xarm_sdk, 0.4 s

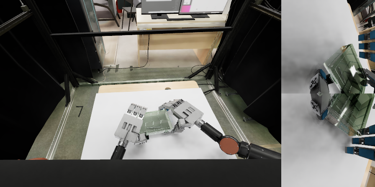R 459 -185 25, -4 5 -100, -100 -6 4, 100, tips -99 -40 148, -153 -186 136, -110 -184 140, -63 -170 138. L 414 12 35, 18 3 -98, 97 18 18, 139, tips -104 36 147, -154 200 130, -123 215 130, -92 230 129. Base. Head 0 50. Camera 129 -1 701, 64 1 -77, 0 -100 -1
right.set_servo_cartesian([458.7, -184.5, 25.4, 177.6, 3.2, -86.8])
right.set_gripper_position(601)
right.move_thumb(-99.3, -40.4, 148.0)
right.move_index(-152.7, -185.9, 136.0)
right.move_middle(-109.9, -183.7, 140.3)
right.move_ring(-62.5, -169.7, 137.9)
left.set_servo_cartesian([414.2, 11.9, 35.4, 169.5, 0.0, 100.7])
left.set_gripper_position(814)
left.move_thumb(-103.7, 36.1, 147.0)
left.move_index(-153.6, 199.5, 130.5)
left.move_middle(-123.1, 215.5, 129.8)
left.move_ring(-92.0, 230.0, 129.2)
base.move(0.0, 0.0, 0.0)
head.move(0.0, 50.1)

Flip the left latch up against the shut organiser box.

right.set_servo_cartesian([458.9, -184.7, 25.4, 177.7, 3.2, -86.8])
right.set_gripper_position(568)
right.move_thumb(-99.1, -40.9, 147.8)
right.move_middle(-110.0, -183.8, 140.3)
right.move_ring(-62.4, -169.5, 137.9)
left.set_servo_cartesian([414.2, 9.7, 34.6, 169.5, 0.0, 100.7])
left.set_gripper_position(812)
left.move_thumb(-103.6, 35.6, 147.1)
left.move_index(-153.9, 200.1, 130.1)
left.move_middle(-122.9, 215.1, 130.0)
left.move_ring(-91.7, 229.4, 129.5)
base.move(-0.1, 0.3, 0.0)
